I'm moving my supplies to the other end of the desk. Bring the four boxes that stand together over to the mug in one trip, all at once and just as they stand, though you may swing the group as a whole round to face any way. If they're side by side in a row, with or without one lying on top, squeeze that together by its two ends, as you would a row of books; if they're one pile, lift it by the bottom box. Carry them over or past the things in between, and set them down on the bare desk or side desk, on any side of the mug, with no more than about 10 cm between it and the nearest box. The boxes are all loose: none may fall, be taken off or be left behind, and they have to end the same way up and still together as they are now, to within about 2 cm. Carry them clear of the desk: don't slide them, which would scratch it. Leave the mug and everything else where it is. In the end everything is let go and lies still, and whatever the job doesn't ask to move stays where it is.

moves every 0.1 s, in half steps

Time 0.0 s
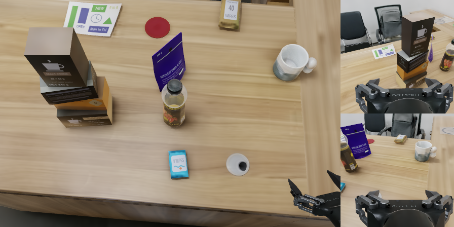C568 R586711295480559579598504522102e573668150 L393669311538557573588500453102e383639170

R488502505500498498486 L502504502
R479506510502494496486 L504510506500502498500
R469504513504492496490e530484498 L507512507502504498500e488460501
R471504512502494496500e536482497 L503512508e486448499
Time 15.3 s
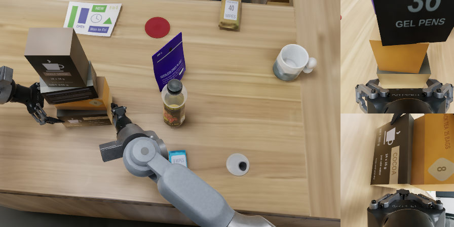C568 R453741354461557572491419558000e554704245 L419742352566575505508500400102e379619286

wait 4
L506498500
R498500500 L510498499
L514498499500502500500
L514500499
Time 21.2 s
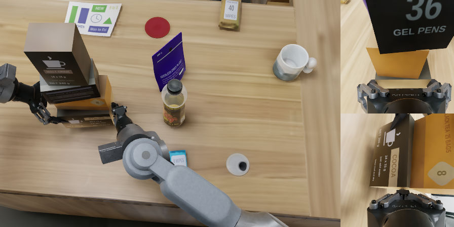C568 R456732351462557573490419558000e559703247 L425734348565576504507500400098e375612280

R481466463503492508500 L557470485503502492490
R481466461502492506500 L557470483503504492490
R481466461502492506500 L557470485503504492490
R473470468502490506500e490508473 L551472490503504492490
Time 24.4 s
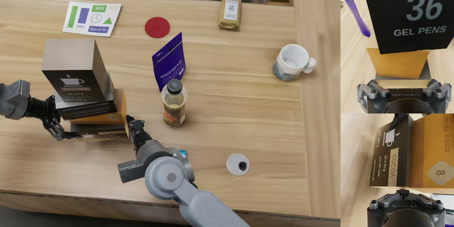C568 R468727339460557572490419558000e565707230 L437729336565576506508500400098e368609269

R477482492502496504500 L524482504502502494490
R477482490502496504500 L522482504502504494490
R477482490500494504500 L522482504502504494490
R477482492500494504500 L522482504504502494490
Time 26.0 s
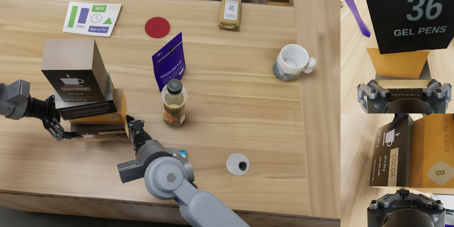C568 R468727339460557572490419558000e565707230 L437730336565576505508500400098e368609269

R477482492502496504500 L524482504504502494490
R477482492500496504500 L524482504502502496490
R477482492500494506500 L524482504502504496490
R477482492502494506500 L522482504504504494490
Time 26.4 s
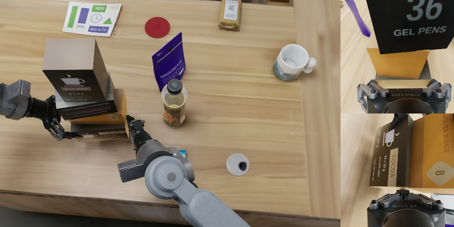C568 R468728339460557572490419558000e565707230 L437730336565576505508500400098e368609269

R477480492502494504500 L522482504504504494490
R477482490502496504500 L524482502502502494490
R477482490502496504500 L524482502502502494490
R477482492502496504500 L522482504502502494490
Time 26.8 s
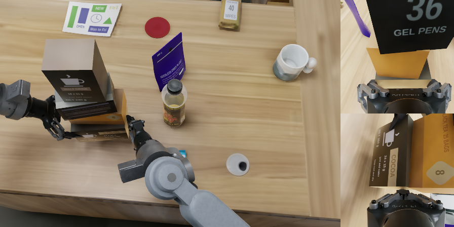C568 R468727339460557572490419558000e566707230 L437730336565576505508500400098e368609269

R477482492502494504500 L522482504502502494490
R475482492502494504500 L522482504502502494490
R483480483502494504500 L532478497504502494490
R488478477500494504500 L543476490504502494490
R492476471500494504500 L549474486502504494490
R490476471502492506500 L551472486502504494490
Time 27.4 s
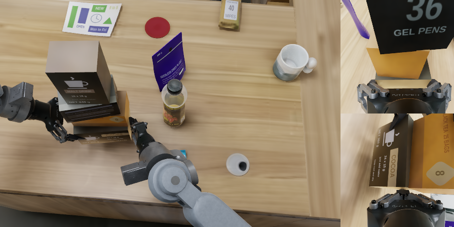C568 R470727337460557572490419558000e568706228 L440729334565576505508500400098e368609268

R484476473502492506500 L547472490503504492490
R482476471500492506500 L549472488503504492490
R483474469500492506500e498502478 L553470486503504492490
R483472467500492506500e500502474 L559468483503504492490
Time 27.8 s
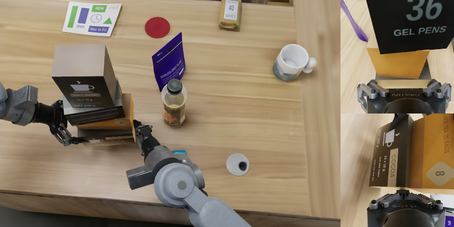C568 R473726335460557572490419558000e570706225 L443728331565576506509500400098e367609266

R481472465500490506500 L559468481503504492490
R475472468502490506500 L555468485503504490490
R479472468503490508500 L557468485503504490490
R483472465501490508500 L559466483503504492490
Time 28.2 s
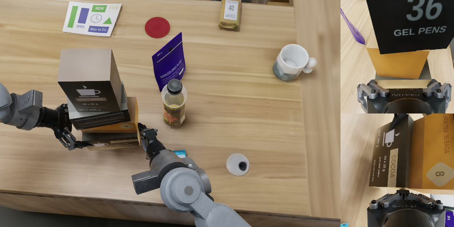C568 R477725332460557572489419558000e573706222 L447727328565576506509500400098e366609264

R485470465501490508500 L563464483503504492490
R485470465500490506500 L563466481503504490490
R485472463500488506500e506498471 L562468479503504490490
R485472463501488508500e505498467 L562466479503504492490
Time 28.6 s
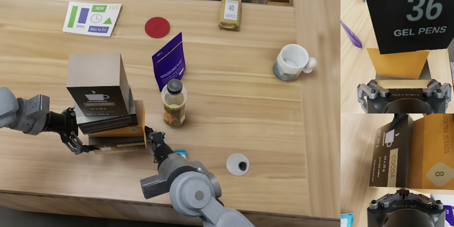C568 R482724329460557572489419558000e577705218 L451726325565576507510500401098e365609262

R487472463501490508500 L562464479503504492490
R485472465501490508500 L561466481503504490490
R485472465501490508500 L561466481501504490490
R487472467501490508500 L563466483501504490490
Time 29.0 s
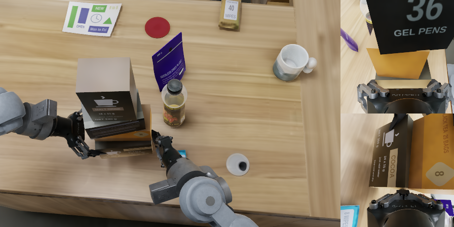C568 R487723326459557571489420558000e581703214 L456725322565576507511500401098e365609262

R489472469503490508500 L565466485503504492490
R489470469503488508500e510494471 L565464485503504492490e498506498
R487472469501488508500e508494469 L563464483503504490490e498506498
R489472469501490508500 L563464483503504490490
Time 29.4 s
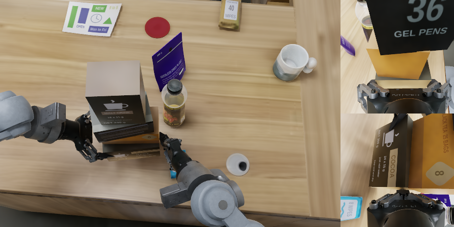C568 R492722324459557571488419558000e584702209 L462724320564576507511500401098e365609262

R489474467501490508500 L563466481503504490490
R483474469501490508500 L559466483503504490490
R486476471501490508500 L559466485501504490490
R490476473501490508500 L561466485501502492490
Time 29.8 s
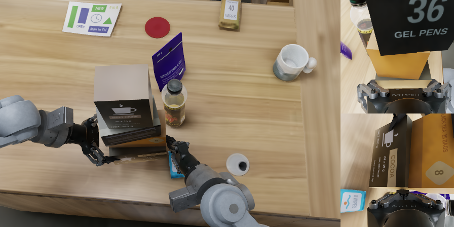C568 R497721322458557571488419558000e589699206 L466723317564576508512500401098e365609263

R492474473500490506500 L565466485503502492490
R492476473500490506500 L565466485503504490490
R492476471501488508500 L563466485503504490490
R492476471501488508500 L563466487503504490490
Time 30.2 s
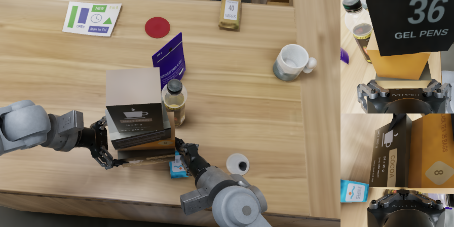C568 R502720320457557570487419558000e594696203 L472723315564576509513500401098e367608266

R494476472501490508500 L565466487503504490490
R486476475503490508500 L557466489503504490490
R486476475503490508500 L557466489501504492490
R490478477501490508500 L561466491501502492490
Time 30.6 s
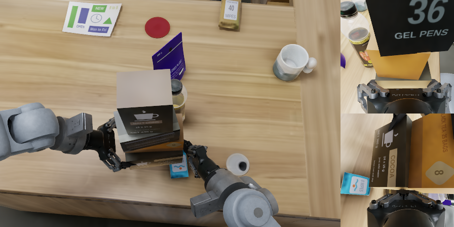C568 R507720319457557570487419557000e599693200 L477722314564576509514500401098e369608269

R494476476500490506500 L566466493503502490490
R492476477500488506500 L563468491503504490490
R492476477501488508500 L562466493503504490490
R492476479503490508500e516482479 L564466493503502490490e512504519
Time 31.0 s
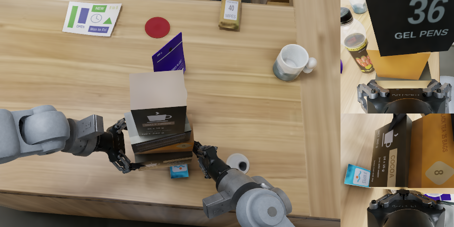C568 R513719318456557569486419557000e604689198 L483722313564576510515500401098e371607274

R494476476503490508500e514482479 L564466493503502490490
R486478477501490508500 L556468493503504492490
R486478479501490508500 L556468497505504492490
R490478481501490508500 L560468499503502490490
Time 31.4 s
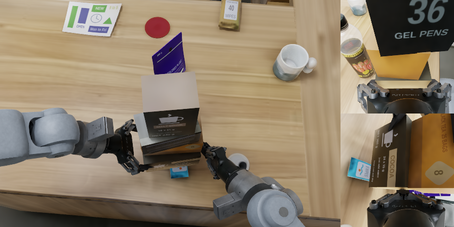C568 R518719317455557569486419557000e607685195 L488722312564576510516500401098e374608278

R493478483501488508500 L562468499503502490490
R493478485502488506500 L562468501503502492490
R493480483502490506500 L562468501503502492490
R493480483501490508500 L560470499503502490490
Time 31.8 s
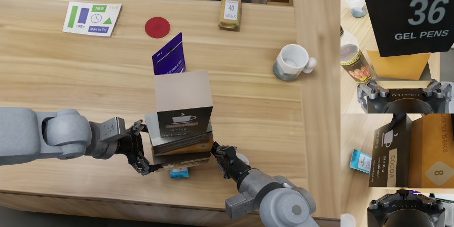C568 R524719318455557569485419557000e611681194 L495722312564576511517500402098e378608283

R493480483501490508500 L560470499505502490490
R489480485501490508500 L556470501505502492490
R489482485501490508500 L556470503503502492490
R491482487503488508500 L559470505503502490490
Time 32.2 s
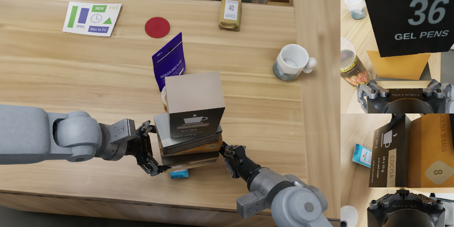C568 R530719318454557568485419557000e615677193 L500722312564576512519500402098e381609288

R493484489502488506500 L561470507503502490490
R493484491500490506500 L561470509503502490490
R493484491500490506500 L561470511505502490490
R493484491503490508500 L561470509505502492490
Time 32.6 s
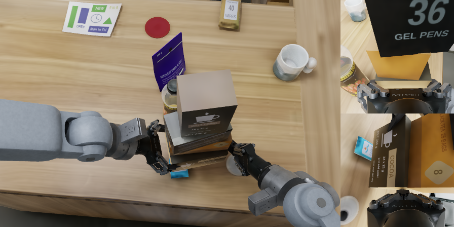C568 R535719319453557567484419557000e618673192 L506722313564576513520500402098e386610292

R493484489503490508500 L561470509503502492490
R489484489500490506500 L557470507503502490490e517512517
R487484491500490506500 L555470512503502490490e517512517
R489486493501490508500 L557470513503502490490
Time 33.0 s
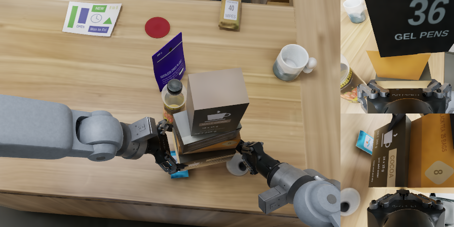C568 R541719320452557567483419557000e620670192 L511723314563576513521500402098e390612296

R492486495503490508500 L561470515505502490490
R492486495502490506500 L561472513505500490490
R492486495500490506500 L561470513503500490490
R492486495500490506500 L561470515503500490490
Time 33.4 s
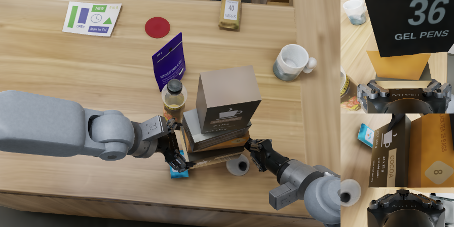C568 R546720322451557566482419557000e622668192 L517723315563576514522500402098e395613300

R492486497502490506500 L562468517505502492490
R488486495503490508500 L557468515505502492490e534490521
R486486495501490508500 L555470516503500490490
R488488497501490508500 L558470517503500488490
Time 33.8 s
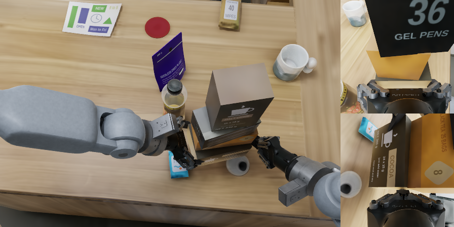C568 R551721324450557565482419556000e624666193 L521724317563577515523500403098e400613304

R490488501502488506500 L560470521505500488490
R492486503502490506500 L562468523505500490490
R492486503502490506500 L564468521503500490490e540490521
R490488501502490506500 L562468521503500490490e542488519
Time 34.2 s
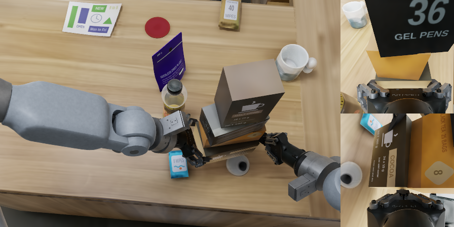C568 R556722327449557565481419556000e625665195 L527725319562577516524500403098e406614307

R490488501503490508500 L560468523505500488490
R486488499501490508500 L558468521505500488490
R488488501500490506500 L560468521505500490490
R488488505502490506500 L562468523505500490490e537492515
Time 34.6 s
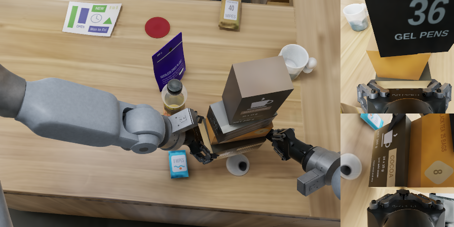C568 R561723330448557564480419556000e626665197 L532726322562576517526501403098e412614309

R488492503502490506500 L560470523503500490490e539490515
R486492503500490506500 L560470523503500488490
R486492503501490508500 L560470523503500488490
R486494503500490506500 L560470521503500490490
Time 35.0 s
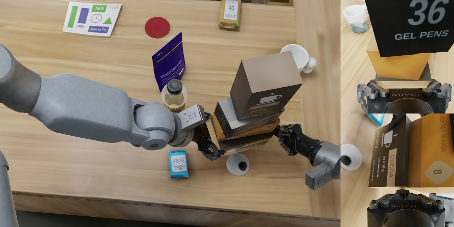C568 R566724333448557563479419555000e627665199 L537727325562576517527500404098e418613312

R486494503502490506500 L560468523503500490490
R484492501500490506500 L558468521503500490490e537488509
R484494501501490508500 L558470521503500490490e539486509
R484494505500490506500 L558470523505500490490
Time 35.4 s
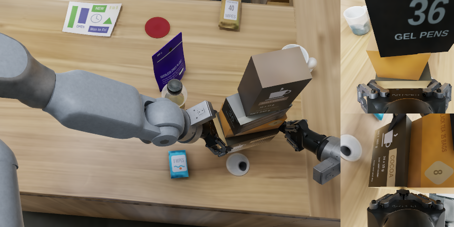C568 R571725336447557563478419555000e627666202 L541728327562577518528501404098e423613313

R484494505500492506500 L558470523503500488490
R484496505502492506500 L558470523503500488490
R485496507503490508500 L558470523503500488490
R485496509501490508500 L558470525503498490490
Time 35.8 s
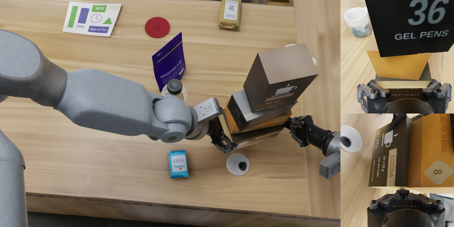C568 R575726339446557562478419554000e627666205 L546729330562576519529500404098e428614314

R487496509500492506500 L560468525503498490490e535496505
R485496507502492506500e508494519 L558468523503500490490e533494505
R483496507502490506500e508492521 L556470524503500490490
R485498507500490506500 L558470523503500488490
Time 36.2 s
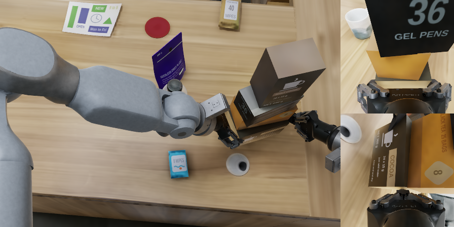C568 R579727343445557562477419554000e628666209 L550730334561576520530501405098e433615315

R485498509500492506500 L558470523503500488490
R485496511500492506500 L558470525503500490490
R485498511500490506500e504496526 L558470523503498490490
R485498511500490506500e506492526 L558470523503498490490
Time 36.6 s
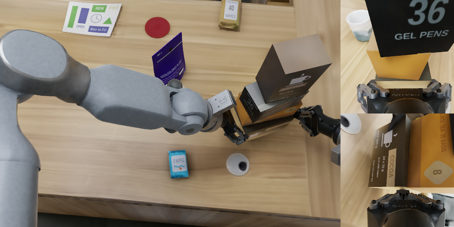C568 R583728347445557561476419554000e628666214 L554732337561576521532501405098e437617316

R487498509502492506500 L558470523501500490490
R487498509502492506500 L558470523501500490490
R483498511500492506500 L556470524503500490490
R483500513500492506500e502496530 L554472524503500490490
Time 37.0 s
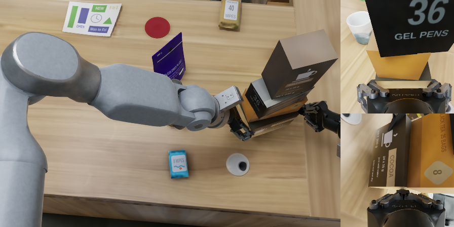C568 R587730351444557560476419554000e629667218 L558733341561576522533501405098e441619316

R483500513503492508500e504492530 L554472526503500490490
R485500511500490506500 L556472524501500490490
R485500513500490506500 L556472522501500490490
R483498517502492506500 L554472526503498490490
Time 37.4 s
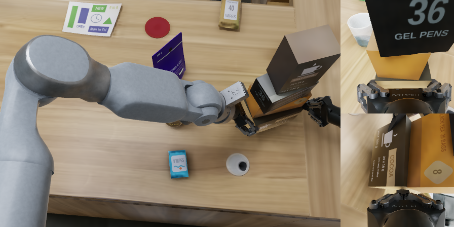C568 R591731355443557559475419553000e629666223 L562734344561576522533501406098e445621316

R483500515502492506500e500496530 L552472524501498490490
R483500513500492506500e504490530 L552472522501500490490
R478496506500492506500 L547468514501500490490
R474502498500494506500 L539476507503500492490
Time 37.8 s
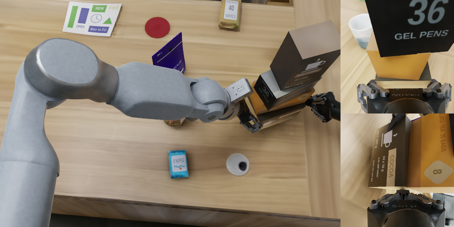C568 R594732358442556559475419553000e630665228 L565735347561576523535500406098e448623316

R469510494500494506500 L532484503501502492490
R469514494500494504500e503492510 L530488502501502492490
R470512496500494504500e507486511 L528488504503502492490
R473508494500494504500 L530486502503502492490
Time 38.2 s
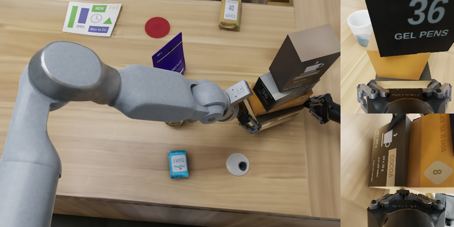C568 R593735358442557559475419553000e630664229 L565739347560576523535501406098e449625316

R476506496502494504500 L530484502501502490490
R476504496502494504500 L530484502501502490490
R474506496500496506500e503492510 L528484502501502492490
R474506496500496506500e507488509 L526484502501500492490
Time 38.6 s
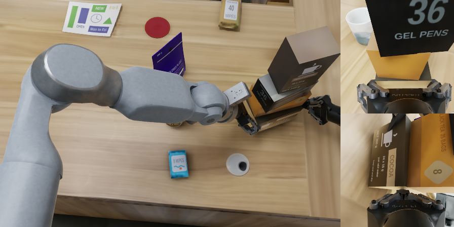C568 R593738358442556559475419553000e630663230 L565741347561576523535500406098e449627316

R478504496 L528482502501502492490
R478502496 L528480502503502492490
R480500498 L526480502504502494490
R482502495500496502500 L522482500502502494490
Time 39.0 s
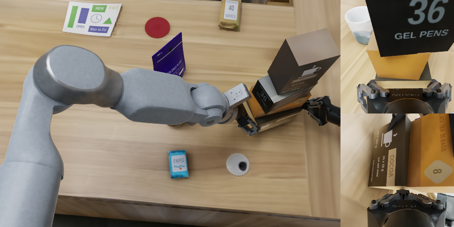C568 R594739358442556559475419553000e631662231 L565742347561576523534500406098e450627316

R484502495e507484507 L520484500502502494490
R486502495e509480509 L518486499
R488504495498498500500 L516488497
R490504495 L514492497500500496490
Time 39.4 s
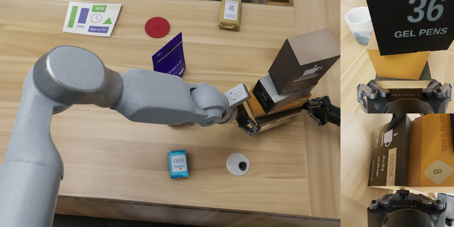C568 R594739358442556559475419553000e632660232 L565742347561576523534501406098e449628316

R491506493 L512496495
R491506493 L512496495
R491506493 L512494495
R489504493e504490506 L510494497
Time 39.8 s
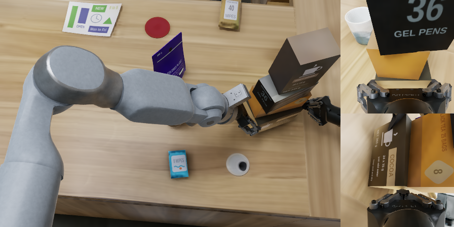C568 R594739358442556559476419553000e632660232 L566742347562575523535500406098e449628316

R489504493e504490506 L510494497
R489506493 L510494497
R489504493 L510494497
R492504495 L510494495
R492504495 L510494495
R492504495 L510494497
R492504495 L510494497
R492504495 L510494497
R492504495 L510494497
R492504495 L510494497
R492504495 L510494497
R492504495 L510494497
R498502498 L506498498
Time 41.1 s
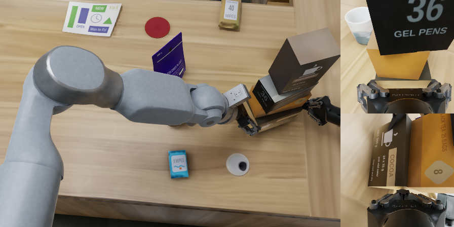C568 R594739358442556559475419553000e632659233 L566742347562575523535500406098e449628316

R506500502500500500500 L500500500500500500490
R506500502 L500500500500500500514
R504500502
R504500502
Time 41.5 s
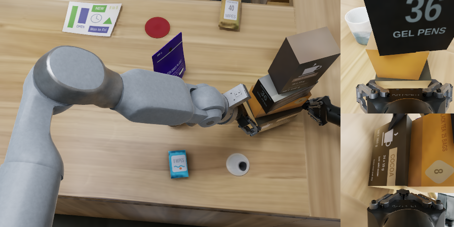C568 R594739358442556559475419553000e632659233 L566742347562575523535500406101e449628316

R504500502
hold
hold
R512494499500500500514 L492492497
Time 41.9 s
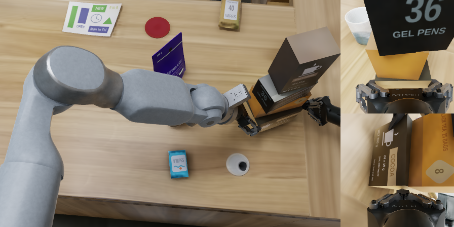C568 R594739358441556559475419553001e632658233 L565742347562575523535500406101e449627316

R522488494500500500510 L481486493
R529484492500502500508e514472495 L475482492
R532484493e514470495 L477484490
R529488492 L477486490
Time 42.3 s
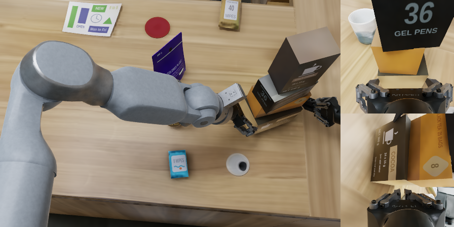C568 R598737356441556559476419553009e634655232 L561738346562575523535500406101e445624316

R524488494 L479486490
R520492496 L483492493
R518484499502500498535 L488486495
R516474499502500498535 L486480495
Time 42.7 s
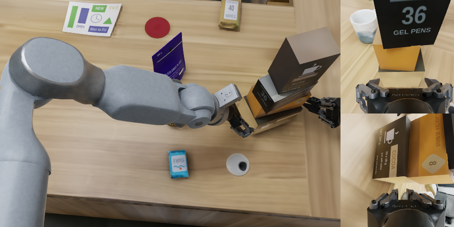C568 R601735355441556558475419553027e635653231 L559735344562575523535500406101e441622316

R518466501502500500526e512470497 L484476495
R516466501500500500508e512468497 L485476493
R518470499 L487476493
R516472497 L488474495
